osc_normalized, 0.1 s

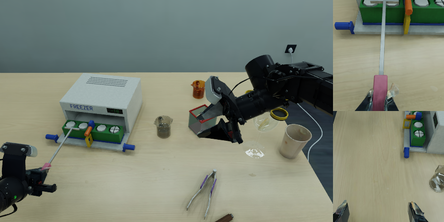R 381 -63 203, 5 83 -56, 100 -7 0, 61. L 330 357 84, 84 -14 -53, -16 -99 0, 14. Camera -34 30 605, 76 0 -65, -1 -100 0

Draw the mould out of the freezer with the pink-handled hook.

[0.000, 0.000, 0.000, 0.000, 0.000, 0.000, -0.42, 0.064, -0.064, 0.125, -0.005, -0.006, 0.070, 1.00]
